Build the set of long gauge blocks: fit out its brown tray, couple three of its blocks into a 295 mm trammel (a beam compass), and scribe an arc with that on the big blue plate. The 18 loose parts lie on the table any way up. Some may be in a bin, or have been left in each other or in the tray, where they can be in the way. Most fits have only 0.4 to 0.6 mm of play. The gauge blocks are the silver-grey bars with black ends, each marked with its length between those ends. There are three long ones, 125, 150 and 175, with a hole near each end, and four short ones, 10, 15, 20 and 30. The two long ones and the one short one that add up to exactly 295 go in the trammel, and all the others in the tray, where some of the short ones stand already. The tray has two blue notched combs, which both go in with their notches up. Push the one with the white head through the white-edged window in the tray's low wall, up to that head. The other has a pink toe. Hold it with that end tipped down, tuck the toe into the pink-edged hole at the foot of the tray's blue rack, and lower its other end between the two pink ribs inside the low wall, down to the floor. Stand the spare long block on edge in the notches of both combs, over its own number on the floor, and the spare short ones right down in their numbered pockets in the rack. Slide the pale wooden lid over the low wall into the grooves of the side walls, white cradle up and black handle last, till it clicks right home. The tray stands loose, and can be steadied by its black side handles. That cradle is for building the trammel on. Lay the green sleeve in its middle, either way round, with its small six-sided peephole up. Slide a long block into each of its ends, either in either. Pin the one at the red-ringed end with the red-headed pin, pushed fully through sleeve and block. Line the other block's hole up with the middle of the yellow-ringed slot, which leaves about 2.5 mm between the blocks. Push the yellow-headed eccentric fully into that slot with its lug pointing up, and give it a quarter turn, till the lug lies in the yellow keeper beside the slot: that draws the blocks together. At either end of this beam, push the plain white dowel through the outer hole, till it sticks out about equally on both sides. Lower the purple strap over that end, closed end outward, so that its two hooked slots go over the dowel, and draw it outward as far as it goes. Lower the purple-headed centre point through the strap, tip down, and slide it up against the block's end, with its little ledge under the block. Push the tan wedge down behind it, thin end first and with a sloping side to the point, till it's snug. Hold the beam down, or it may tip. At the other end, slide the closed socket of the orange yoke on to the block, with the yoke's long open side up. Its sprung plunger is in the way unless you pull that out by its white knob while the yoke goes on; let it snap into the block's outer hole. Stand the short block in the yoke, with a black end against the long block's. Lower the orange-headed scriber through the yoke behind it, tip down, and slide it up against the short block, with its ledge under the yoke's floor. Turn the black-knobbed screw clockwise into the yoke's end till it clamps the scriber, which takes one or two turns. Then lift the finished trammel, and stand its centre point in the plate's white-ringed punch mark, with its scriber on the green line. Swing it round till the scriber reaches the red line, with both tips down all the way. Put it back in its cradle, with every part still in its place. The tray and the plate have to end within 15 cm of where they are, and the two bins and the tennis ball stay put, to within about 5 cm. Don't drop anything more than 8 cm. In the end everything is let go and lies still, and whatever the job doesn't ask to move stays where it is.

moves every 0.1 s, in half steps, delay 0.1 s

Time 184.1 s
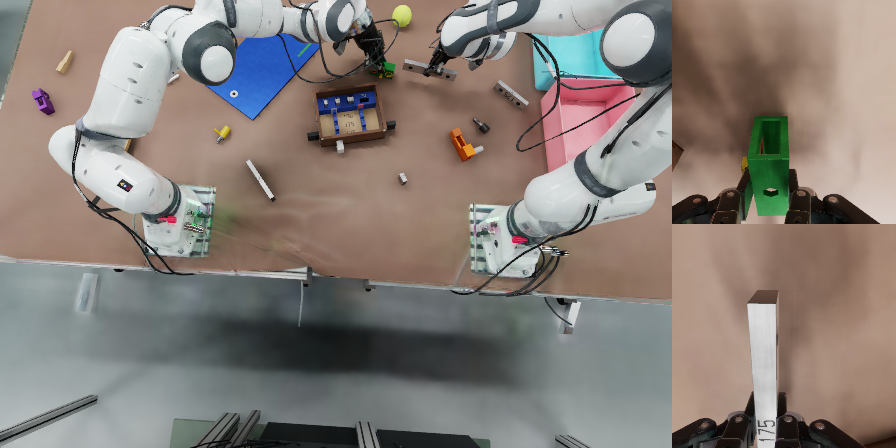C577 R582745430474596507474500403014e633605346 L546751440549586486525501597029e430651376

L496500502
L496500502
L496500502502500502522
L496500502502500502522
L496500502502500502522
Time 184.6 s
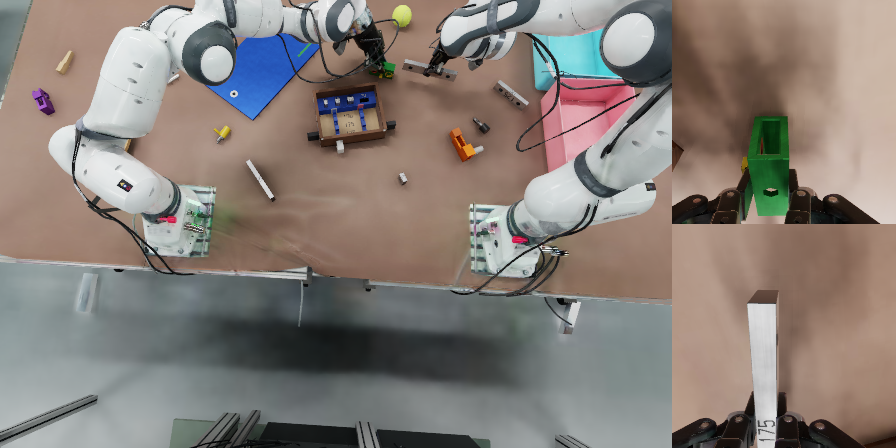C577 R582745430474596507474500403014e633605346 L546752441549586486525501597033e430651376

L502494500502500500514
L516482495
L522478493
L520480493
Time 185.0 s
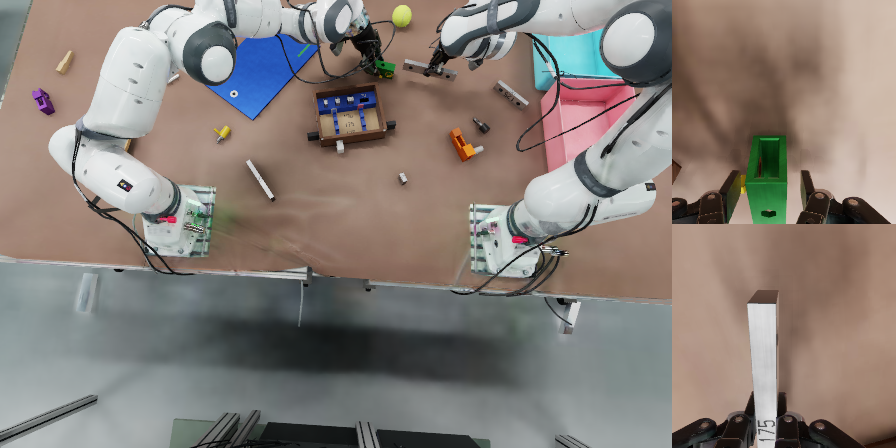C577 R582745430474596507474500403014e633605346 L544754442547587487525501597050e430651377

L514482495
L506488500
L500494502
hold
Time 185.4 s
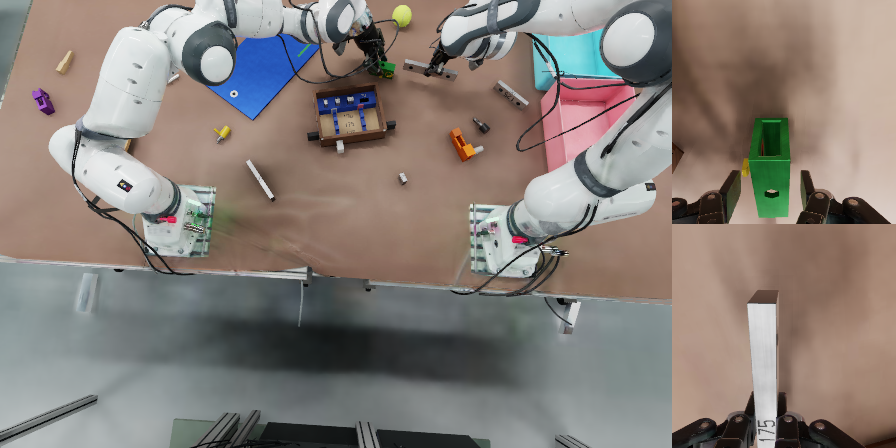C577 R582745430474596507474500403014e633605346 L546751440549586487525500597050e430651376

L496502502
L496502502
L496502502
L498502502
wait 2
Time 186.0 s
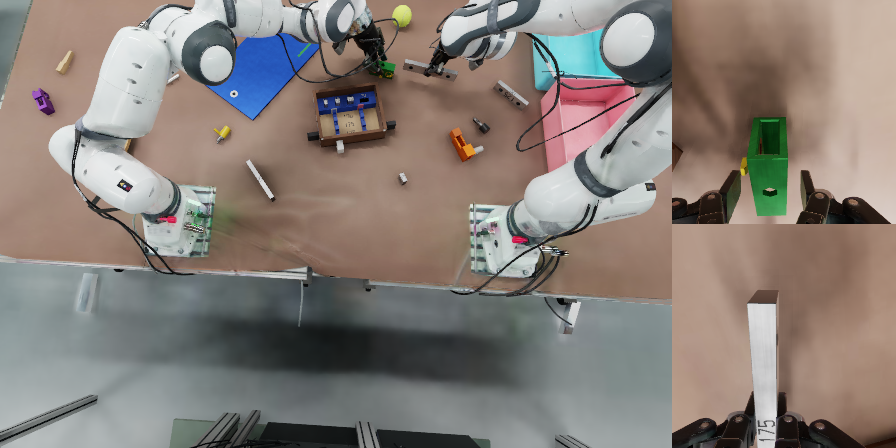C577 R582745430474596507474500403014e633605346 L546751441549586487525500597050e430650376

hold
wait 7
R496460496502494498490 L482474505
R490420495504488496490 L464446508
R488406493506482494490 L438442500500500500523
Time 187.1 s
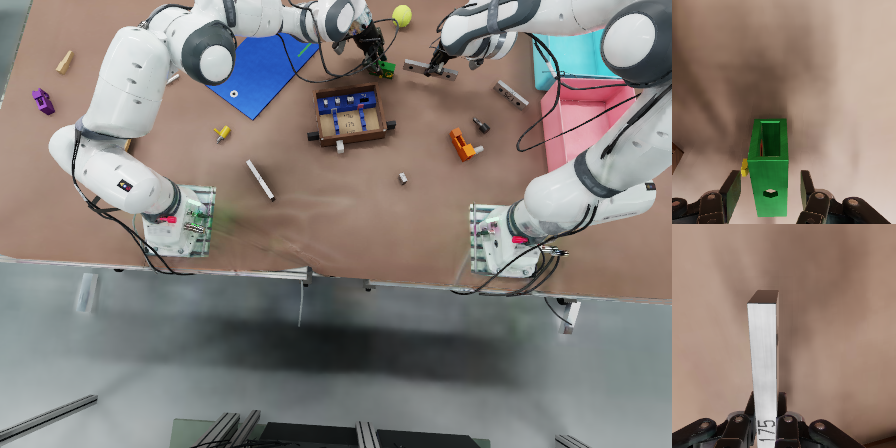C577 R582744430474596506475500403014e633604345 L545751441549586487525500597050e430650376

R488406493508478494490 L413448485498502500523
R490422493508476492490 L394460466498502498521
R498458494506482492490 L412476461500504498508
R500480494506480492490 L409484457
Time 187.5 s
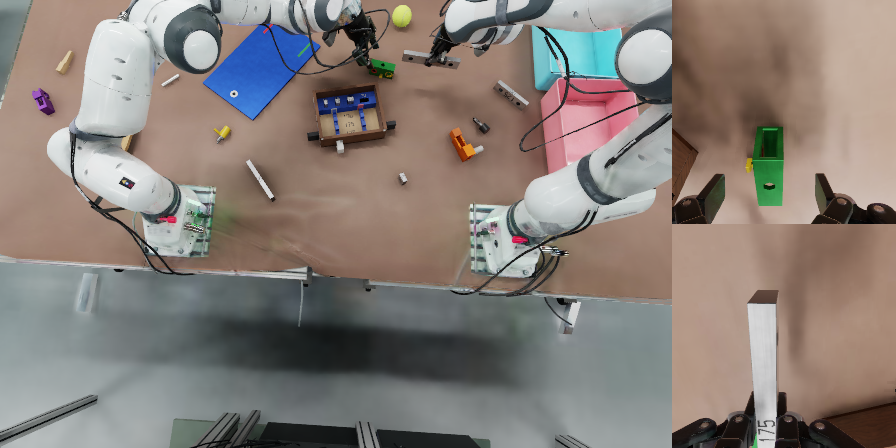C577 R578729428475596506484502401014e633599336 L537745443549586487524501597074e424642377

R498494496505476490490 L407490455502502498500
R496496496507472490490 L401490454
R496496498505476490490 L413490459
R490496499507474490490 L407488459
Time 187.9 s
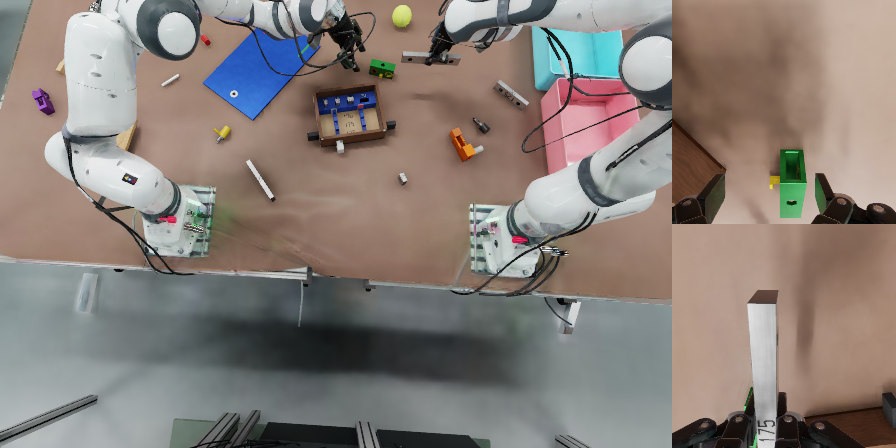C577 R577727426476597506494505400014e632598333 L525745440550585486524502597073e417633377

R488496497507470490490 L403486460504502498500
R484498497509466489490 L395484458504502496500
R488500499508472492490 L410486463
R488500499507472490490 L406486464
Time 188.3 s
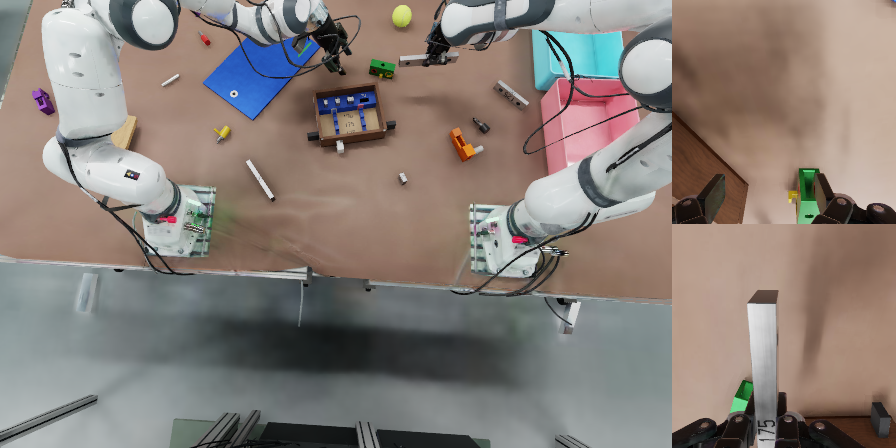C577 R575726425478597506508508401014e632598332 L514744436551585485524502597073e409626376

R488502499507470490490 L404486464506500498500
R486502497507468490490 L397488460506500498500
R488500499508474492490 L414488463506500498500
R488500499507472490490 L408488463
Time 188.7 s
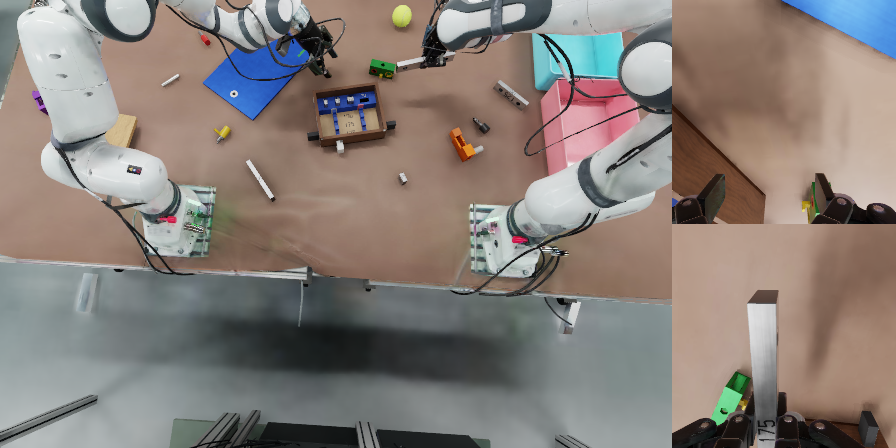C577 R573727423480598506521510403014e631598332 L502744433553584485524503597073e402620374

R488500499507470490490 L404488464506500500500
R486500499507466490490 L396488464506500498500
R486498501508472492490 L412488467506500500500
R486498503507472490490 L406488468506500500500
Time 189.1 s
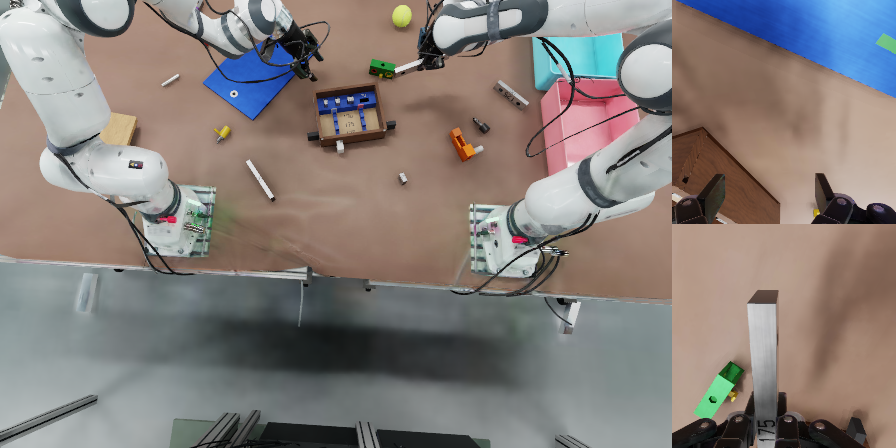C577 R570727421482598505535511407014e630598332 L490744430554583485523503597073e396615371

R486498501507470490490 L406488466506500500500
R482498501507466490490 L398488462506500500500
R484498503506472492490 L412488463506502502500
R484498505508472492490 L408486461
